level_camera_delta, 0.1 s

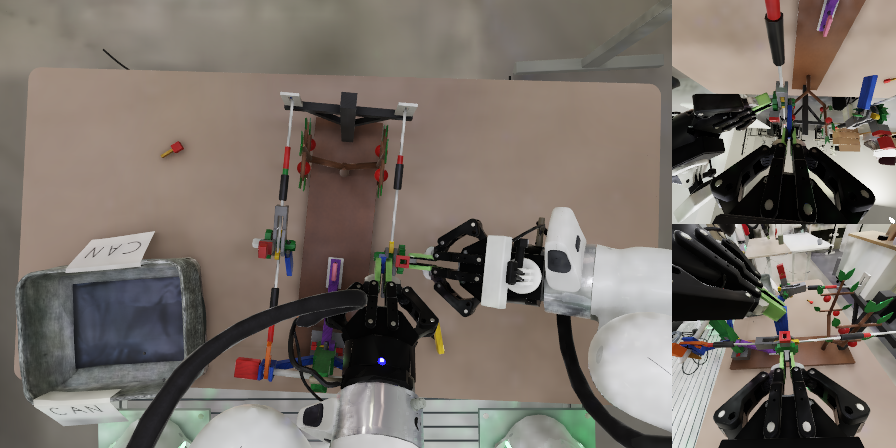R 102 646 -38, -86 50 8, 8 -3 100, 10. L 47 580 -46, 8 69 72, -100 3 9, 8. Camera 852, -2 100 2, 100 2 0

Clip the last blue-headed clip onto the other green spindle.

R500500500500500500490 L500507500500500500493
